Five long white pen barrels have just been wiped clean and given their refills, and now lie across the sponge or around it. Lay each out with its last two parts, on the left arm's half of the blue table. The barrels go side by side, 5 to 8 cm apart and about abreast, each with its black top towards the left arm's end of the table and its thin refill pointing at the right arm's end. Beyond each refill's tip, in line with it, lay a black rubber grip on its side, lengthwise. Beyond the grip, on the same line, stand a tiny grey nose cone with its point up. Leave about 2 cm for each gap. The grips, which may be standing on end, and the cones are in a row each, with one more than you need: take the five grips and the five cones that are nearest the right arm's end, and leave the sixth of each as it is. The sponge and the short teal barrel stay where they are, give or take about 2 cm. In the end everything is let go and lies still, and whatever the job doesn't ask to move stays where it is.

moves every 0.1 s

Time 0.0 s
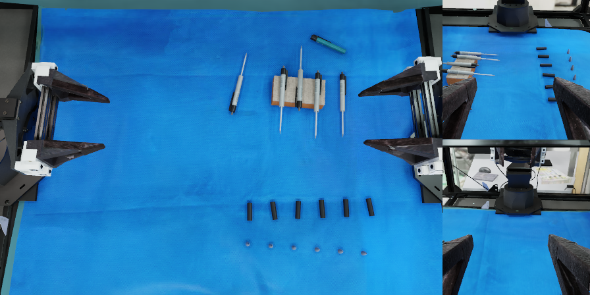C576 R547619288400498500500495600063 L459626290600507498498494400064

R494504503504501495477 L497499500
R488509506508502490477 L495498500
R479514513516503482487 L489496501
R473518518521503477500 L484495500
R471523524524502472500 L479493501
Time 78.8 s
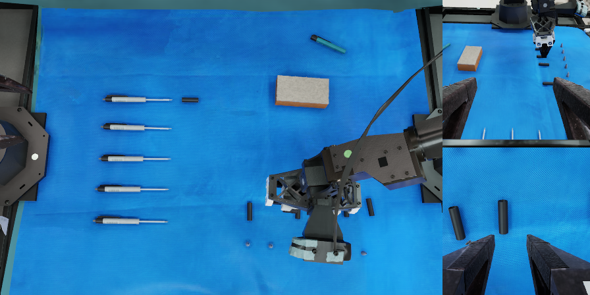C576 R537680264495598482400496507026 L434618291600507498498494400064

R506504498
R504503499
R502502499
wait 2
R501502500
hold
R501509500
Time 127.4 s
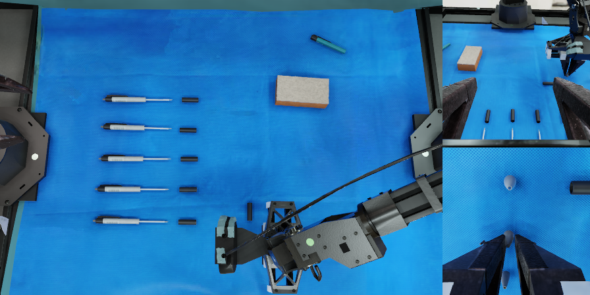C576 R526691247492600503500497600007 L434618291600507498498494400064

R498482499
R498477498
R497478498
R497481498
R496486497
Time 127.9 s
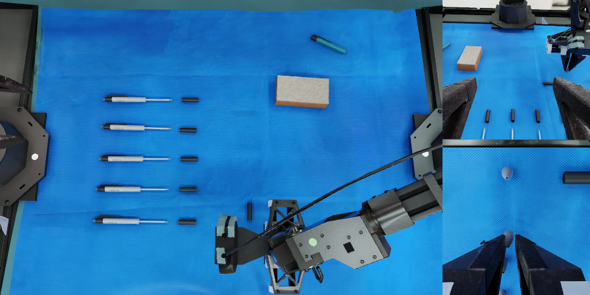C576 R527687248494600504500496600007 L434618291600507498498494400064

R496489498
R496490498
R497491498
R497491498
R497493498
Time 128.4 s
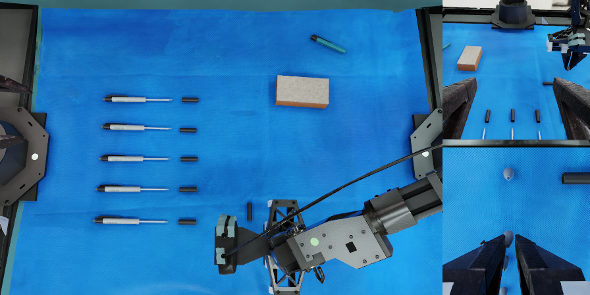C576 R526685247493600503500497600007 L434618291600507498498494400064

R499496499
R499497499
hold
hold
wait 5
R498495506
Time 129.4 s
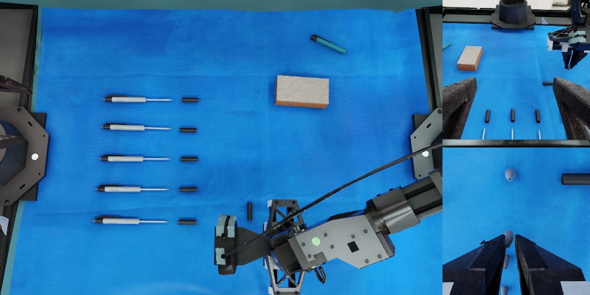C576 R526684247492600503499497600007 L434618291600507498498494400064

R495489512
R487486532
R479486551
R473489567
R471493574500503500493
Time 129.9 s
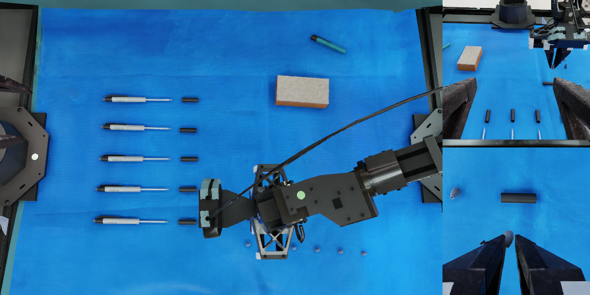C576 R520679261492600502497497600007 L434618291600507498498494400064

R471497574
R472501573
R473508572
R473512573500502498493
R473516573500502498493
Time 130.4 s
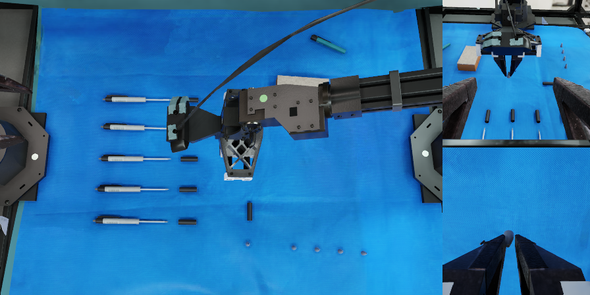C576 R506677296490599502498497600007 L434618291600507498498494400064

R474519572500502498493
R477522564500502498493
R480525556
R487528537
R492528523
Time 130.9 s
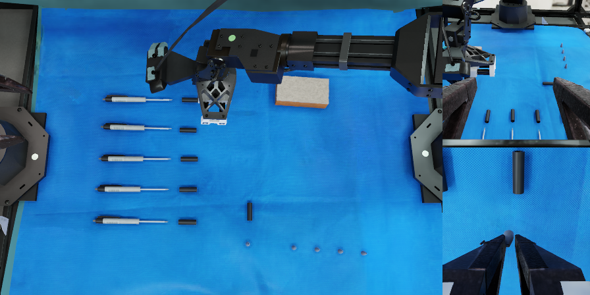C576 R497684320491600503499497600007 L434618291600507498498494400064

R496524510
R498521504
R500515502
R500510501
R501508501
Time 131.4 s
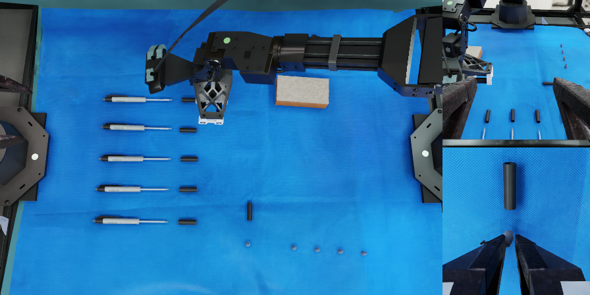C576 R496689322491600503499497600007 L434618291600507498498494400064

R501508501
R501507501499501499520
R501505501499501499520
R500502502500501500515
R501502502
